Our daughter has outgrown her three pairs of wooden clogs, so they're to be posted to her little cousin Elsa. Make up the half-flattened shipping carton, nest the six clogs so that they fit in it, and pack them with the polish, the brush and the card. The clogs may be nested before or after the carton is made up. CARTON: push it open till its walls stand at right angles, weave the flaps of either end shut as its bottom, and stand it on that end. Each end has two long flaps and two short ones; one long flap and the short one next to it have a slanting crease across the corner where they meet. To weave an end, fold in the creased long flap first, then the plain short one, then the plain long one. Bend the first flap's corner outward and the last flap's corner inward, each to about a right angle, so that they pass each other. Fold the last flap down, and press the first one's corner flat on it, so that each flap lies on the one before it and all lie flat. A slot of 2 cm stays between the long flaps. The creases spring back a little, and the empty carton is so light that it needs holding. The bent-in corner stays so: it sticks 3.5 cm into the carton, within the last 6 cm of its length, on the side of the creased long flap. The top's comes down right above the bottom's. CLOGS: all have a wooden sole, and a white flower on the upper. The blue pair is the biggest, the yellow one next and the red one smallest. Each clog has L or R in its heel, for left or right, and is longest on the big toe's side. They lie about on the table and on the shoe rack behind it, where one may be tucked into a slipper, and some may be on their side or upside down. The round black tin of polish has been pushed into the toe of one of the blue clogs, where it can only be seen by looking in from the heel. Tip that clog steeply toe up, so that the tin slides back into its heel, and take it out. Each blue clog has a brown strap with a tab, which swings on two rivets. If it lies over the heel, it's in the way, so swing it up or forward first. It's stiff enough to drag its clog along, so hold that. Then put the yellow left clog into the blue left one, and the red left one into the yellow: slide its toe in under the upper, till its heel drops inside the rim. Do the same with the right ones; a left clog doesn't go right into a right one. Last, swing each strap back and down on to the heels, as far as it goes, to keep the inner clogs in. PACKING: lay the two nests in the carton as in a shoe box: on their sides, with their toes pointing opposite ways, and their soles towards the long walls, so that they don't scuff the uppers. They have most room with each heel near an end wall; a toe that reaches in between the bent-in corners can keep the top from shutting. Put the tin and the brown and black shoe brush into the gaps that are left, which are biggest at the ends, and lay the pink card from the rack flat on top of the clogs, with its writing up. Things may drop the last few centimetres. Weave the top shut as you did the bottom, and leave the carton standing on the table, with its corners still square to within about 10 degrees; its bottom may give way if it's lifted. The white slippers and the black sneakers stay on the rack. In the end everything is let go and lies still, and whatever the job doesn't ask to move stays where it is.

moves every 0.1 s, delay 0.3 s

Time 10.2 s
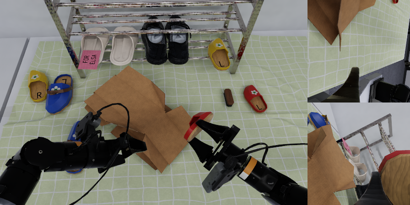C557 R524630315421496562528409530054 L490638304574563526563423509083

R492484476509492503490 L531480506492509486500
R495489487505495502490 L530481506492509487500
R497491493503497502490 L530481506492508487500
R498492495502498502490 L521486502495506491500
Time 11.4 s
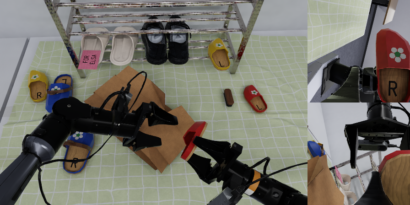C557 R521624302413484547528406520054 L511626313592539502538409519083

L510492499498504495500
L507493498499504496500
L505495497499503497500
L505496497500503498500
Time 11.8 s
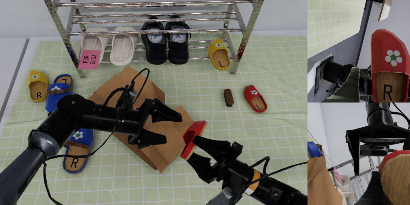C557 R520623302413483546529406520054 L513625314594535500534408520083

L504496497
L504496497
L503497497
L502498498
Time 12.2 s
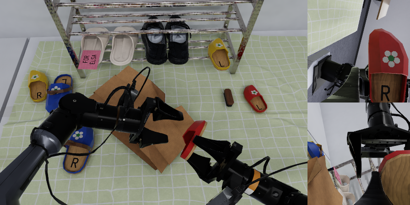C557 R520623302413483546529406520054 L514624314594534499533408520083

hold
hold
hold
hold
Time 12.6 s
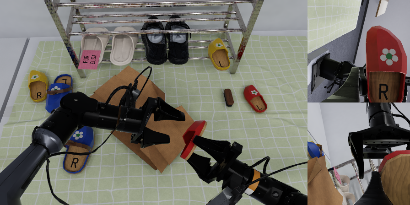C557 R520623302413483546529406520054 L515624313595532497532407520083

L512504500500502499500
L521506499500503498500
L522507500500503498500
L520507502
L517506503501500499500
L516505503
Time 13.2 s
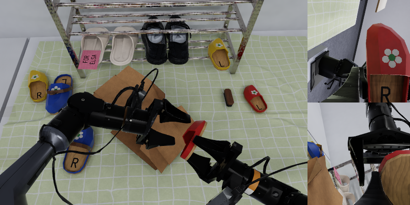C557 R520623302413483546529406520054 L519625312595531493532407519083

L513504503501500499500
L508503504
L507502504
L507502503
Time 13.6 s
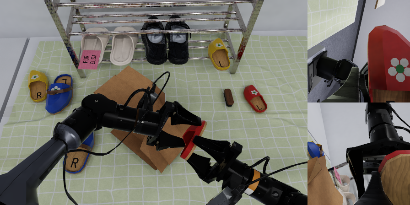C557 R520623302413483546529406520054 L525627312595530491531407518083

L508503503
L508503502
L508503503
L505502503
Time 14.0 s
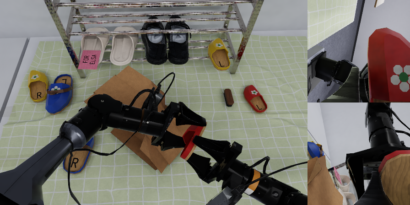C557 R520623302413483546529406520054 L528627312595529490530406518083

L502501504
L500501504501498500460
L500500503501498500460
L500501503501498501460
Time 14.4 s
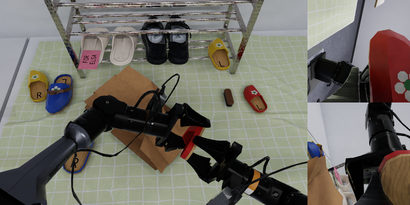C557 R520623302413483546529406520054 L530628312595529490530406518083

L500501503500498501460
L500501503500498501460
L500500502500499500460
hold
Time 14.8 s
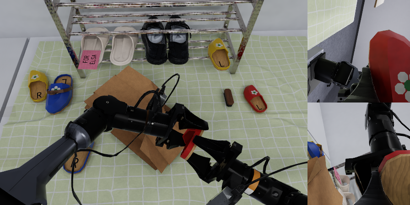C557 R520623302413483546529406520054 L530628312595529490530406517061

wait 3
R500500500500500500518
R500500500500500500518
R500500499500500500515
L499499498
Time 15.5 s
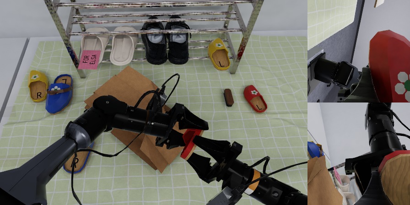C557 R520623302413483547529406520055 L530628312595529490530406517061

L499499496
L499499496
L499499497
R514503493 L499499498
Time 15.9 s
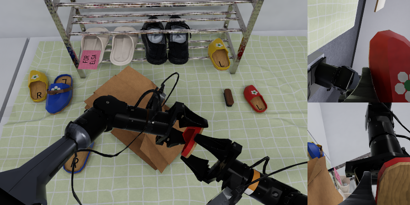C557 R520623302413483546529406520070 L530629314595530493530406517061

R527506486
R525507485
R528511491497502499530 L490508496506502505490
R533512501494507499530 L480516491512505509490
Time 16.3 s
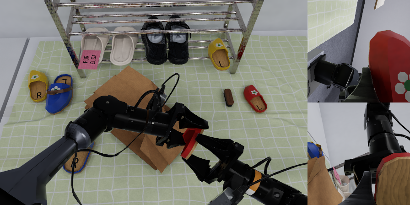C557 R522623301414482547530407520070 L530628313595529491530406517061

R528511503494507500516 L481516490512505508490
R522512512492509500500 L477516488514506509490
R521513524490512500500 L475517487516506510490
R518511524491512499500 L478514489514505509490
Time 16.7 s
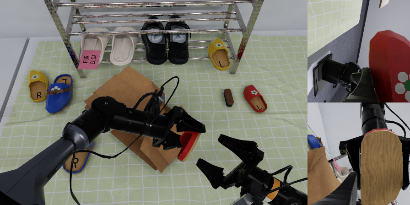C557 R532625300416484552531407521098 L527631311594534490535407512061

R520513529490514499500 L477516489515506510490
R523512535489517500500 L474518488517507510490
R520509530491515500500 L478516490514506509490
R524512530489516501500 L475518490516506510490
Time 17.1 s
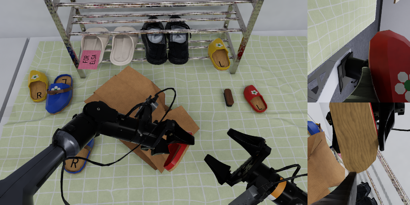C557 R538628305422488561533409525099 L521636307589544490544410498061

R528516531487517501500 L473520489517507511490
R523514524489514500500 L478515492515505509490
R526515524488515501500 L476517492516505510490
R530517526487517502500 L473520492518505511490
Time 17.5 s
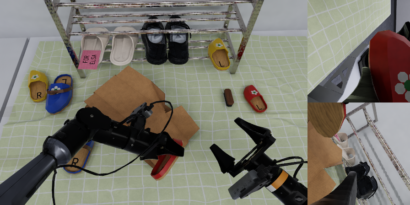C557 R544630314432494573539412528099 L514641303584554490552416482061

R525514521490513502500 L478516495515504509490
R527516522488514503500 L476518495516505510490
R530517523487516503500 L472520493518506511490
R525514518489513502500 L477515495515504509490
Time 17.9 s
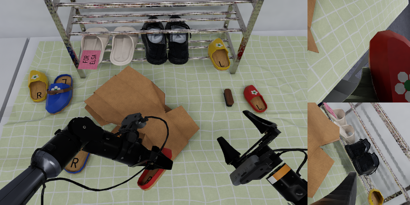C557 R551634322445502583545416531099 L507647299577563493558426466061

R528517516488514503500 L476517495516505510490
R531520515486515504500 L473519494518505511490
R535524515484518506500 L468524492521507513490
R538525514483519507500 L466526492522508514490
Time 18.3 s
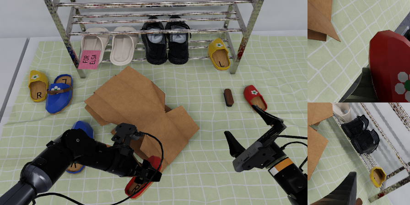C557 R559638328457511590552422534099 L500652295570571496562437453061

R538526512483519507500 L468528495523509514490
R537526511483519507500 L471529497523509514490
R534526507482518508500 L478534504522510514490
R533527503482518509500 L485538508522511514490
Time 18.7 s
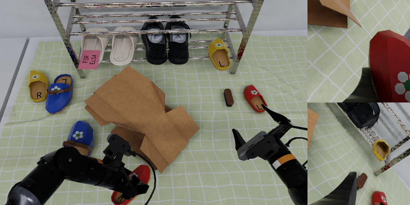C557 R569645333472524593563431536099 L491659291560580505564455437061

R528524499484516509500 L495539516519512513490
R524523498486514508500 L502539521517511511490
R522520498488513507500 L507538524514511510490
R523521497487514508500 L506539520511508508490
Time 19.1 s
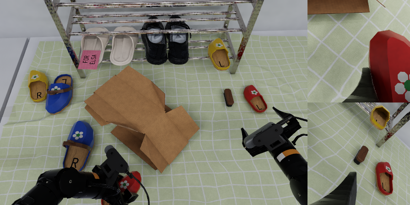C557 R579652335488539591575443534099 L484670290550585516561479424061

R524523495485515509500 L505539516509506505490
R522525492484515511500 L502533510506503503490
R520525489484515512500 L500527506504501502490
R518524487484515512500 L498515504503500502490
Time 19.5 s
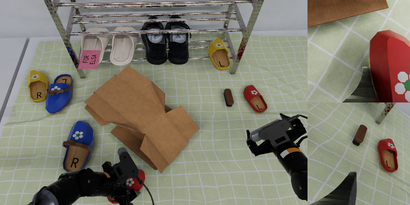C557 R586658335497550587585456529099 L486683296543588520553494415061

R516523486484516513500 L497508502502501502490
R515523486484516513500 L497504501502501502522
R515524485484517512500 L497504499501501503522
R513522485484516511500 L497504499501501503519
